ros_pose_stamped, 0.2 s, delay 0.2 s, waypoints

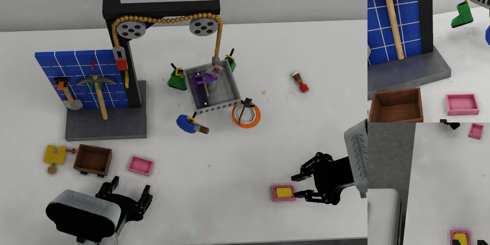R 280 -170 62, 1 57 -82, 100 -1 0, 24. L 300 143 35, 72 -26 -64, -33 -94 0, 55. Camera 102 53 794, 39 -2 -92, -6 -100 0
right_pose: {position: {x: 0.2797, y: -0.1703, z: 0.0620}, orientation: {x: -0.679, y: -0.672, z: -0.213, w: 0.207}}
right_gripper: {position: 0.0237}
left_pose: {position: {x: 0.2998, y: 0.1426, z: 0.0346}, orientation: {x: 0.893, y: -0.153, z: 0.417, w: 0.074}}
left_gripper: {position: 0.0549}

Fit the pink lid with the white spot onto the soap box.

right_pose: {position: {x: 0.2799, y: -0.1705, z: 0.0619}, orientation: {x: -0.679, y: -0.671, z: -0.212, w: 0.206}}
right_gripper: {position: 0.0230}
left_pose: {position: {x: 0.3225, y: 0.1349, z: 0.0374}, orientation: {x: 0.894, y: -0.150, z: 0.417, w: 0.070}}
left_gripper: {position: 0.0558}
